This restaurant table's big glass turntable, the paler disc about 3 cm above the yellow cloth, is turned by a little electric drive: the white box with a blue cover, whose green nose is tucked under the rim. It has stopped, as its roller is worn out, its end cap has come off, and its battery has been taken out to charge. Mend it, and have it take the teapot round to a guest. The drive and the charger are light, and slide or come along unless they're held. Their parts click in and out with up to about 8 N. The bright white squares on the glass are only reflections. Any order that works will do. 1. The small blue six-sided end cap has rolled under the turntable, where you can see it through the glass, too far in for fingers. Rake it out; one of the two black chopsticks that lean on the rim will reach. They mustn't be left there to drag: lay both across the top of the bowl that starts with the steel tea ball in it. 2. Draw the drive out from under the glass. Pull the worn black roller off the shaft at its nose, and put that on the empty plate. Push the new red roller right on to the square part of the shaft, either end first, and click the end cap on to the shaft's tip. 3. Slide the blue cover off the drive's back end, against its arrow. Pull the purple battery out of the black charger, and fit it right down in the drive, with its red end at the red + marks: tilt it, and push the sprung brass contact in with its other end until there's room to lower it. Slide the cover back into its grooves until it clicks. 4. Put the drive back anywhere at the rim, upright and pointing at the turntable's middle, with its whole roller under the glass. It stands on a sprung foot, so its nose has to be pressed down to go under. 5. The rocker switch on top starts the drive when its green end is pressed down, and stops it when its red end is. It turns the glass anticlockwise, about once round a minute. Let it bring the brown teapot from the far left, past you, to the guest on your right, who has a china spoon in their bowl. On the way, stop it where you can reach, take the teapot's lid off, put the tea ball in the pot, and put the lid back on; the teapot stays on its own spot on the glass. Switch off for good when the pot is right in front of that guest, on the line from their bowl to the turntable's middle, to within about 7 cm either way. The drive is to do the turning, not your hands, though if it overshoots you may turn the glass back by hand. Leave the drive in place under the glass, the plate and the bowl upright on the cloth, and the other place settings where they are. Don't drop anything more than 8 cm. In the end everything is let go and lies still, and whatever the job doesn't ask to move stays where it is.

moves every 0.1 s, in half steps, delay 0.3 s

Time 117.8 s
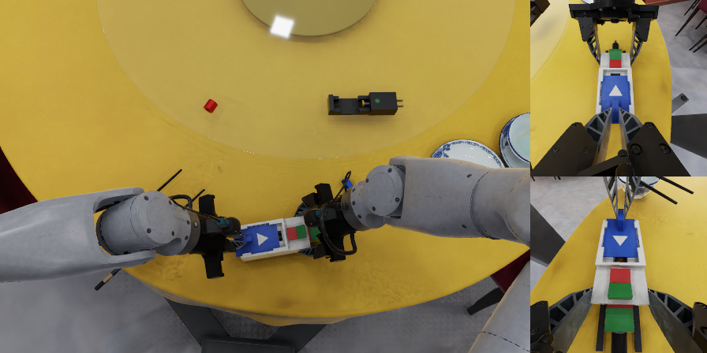C571 R515729296442581492486500599062e575608273 L490721293555583508515500401009e386636266

L508500501
L506500501
L506502501
L508502501
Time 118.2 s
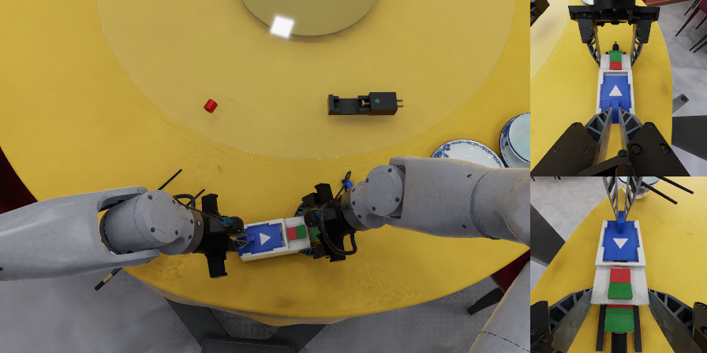C571 R515729296442581492486500599062e575608273 L491721293555583508515500401009e387637267

L506502501
hold
hold
hold
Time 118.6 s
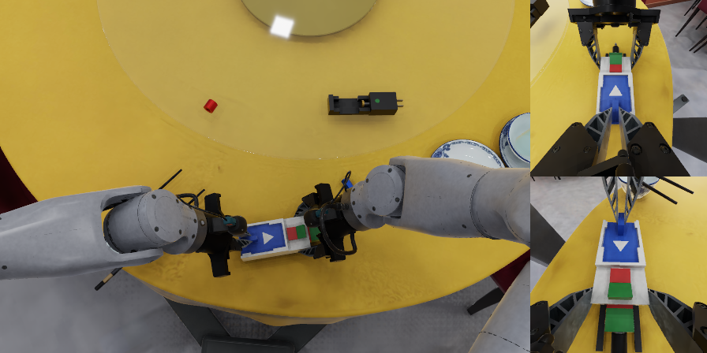C571 R515729296442581492486500599062e575608273 L492721293555583508515500401009e388637267

hold
R500500500500500500515 L500500500500500500540
R500498500500500500515 L500500498500500500540
R500500500500500500512 L500500498500500500540
L500500498500500500540
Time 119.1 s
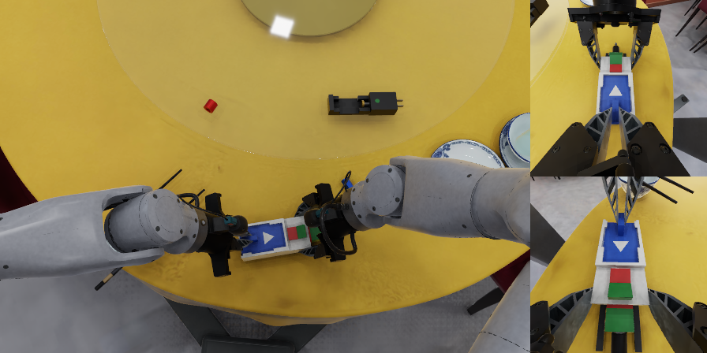C571 R515729296442581492486500599063e575608273 L493721293555583508515500401013e388637268

L500500498500500500532
L500500498500500500517
hold
hold
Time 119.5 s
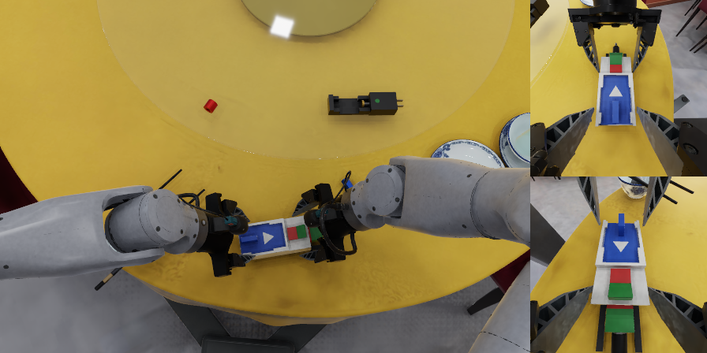C571 R515729296442581492486500599076e575608273 L493721293555583508515500401071e388638268

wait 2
R506490501 L498494500
R510478503 L498486500
R514472502 L500480502
R515472504 L501478504
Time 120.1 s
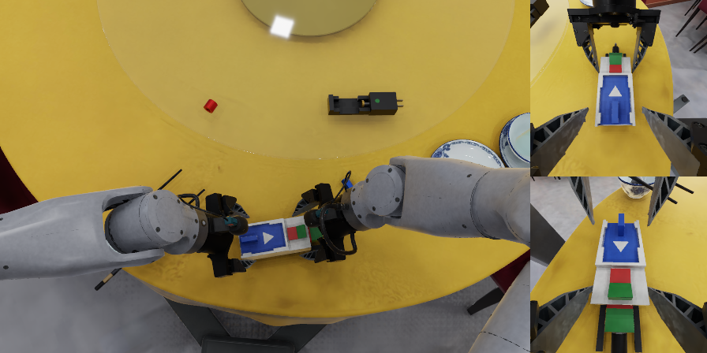C571 R515728296442581492486500599076e575607273 L493721293555583508515500401081e388637268

R517472504 L501478504
R515472504 L501478504
R521478505 L511482505
R527486504499500496500 L521484505
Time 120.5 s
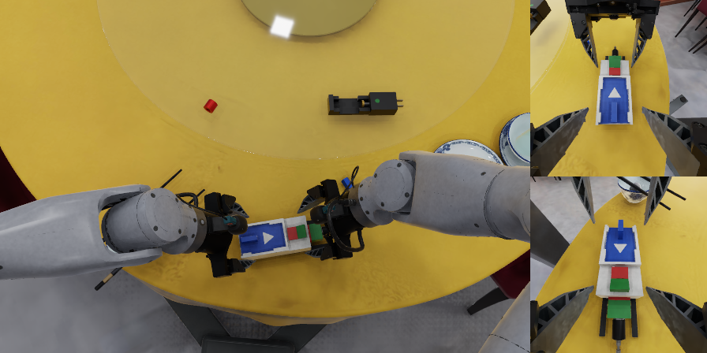C571 R518724296442581492486500599076e577604271 L493718293555583508515500401081e387636267

R523492505 L523488505
R523492507501500496500 L523488507
R527490506501500496500 L523488509
R523492505 L519488509
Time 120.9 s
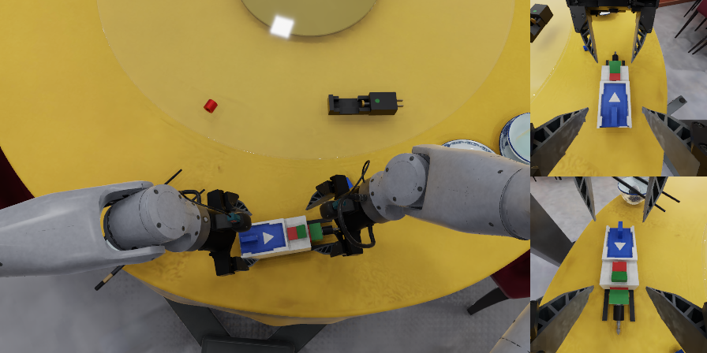C571 R522720297443582491486501599076e579601269 L495715293555583508515500401081e388636268

R521492505501500496500 L521494509502500498500
R525492505 L523498509501500496500
R523490505501500496500 L523500507501500494500e514496514
R513494504 L521502505e514496514
